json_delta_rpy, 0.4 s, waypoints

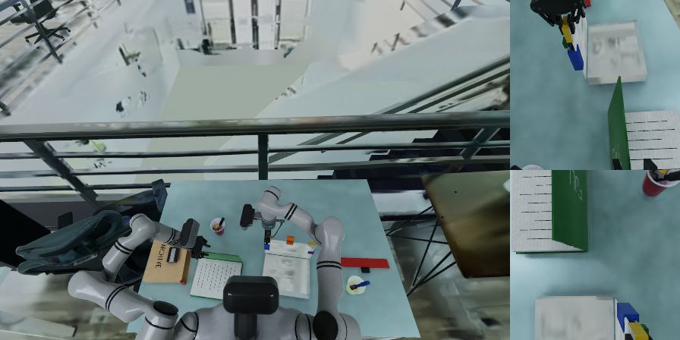R 357 -66 216, 0 1 -100, 99 -12 0, 13. L 292 193 238, 7 -48 -88, -98 12 -14, 30. Camera -72 -48 1233, 62 4 -78, 2 -100 -3

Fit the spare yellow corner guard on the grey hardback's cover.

{"right": {"position": {"x": -0.1, "y": -1.9, "z": -10.8}, "rotation": {"roll": -0.2, "pitch": 0.0, "yaw": 0.2}, "grip": 0.00}, "left": {"position": {"x": 0.7, "y": -0.4, "z": 0.3}, "rotation": {"roll": -0.5, "pitch": 0.1, "yaw": 0.1}}}
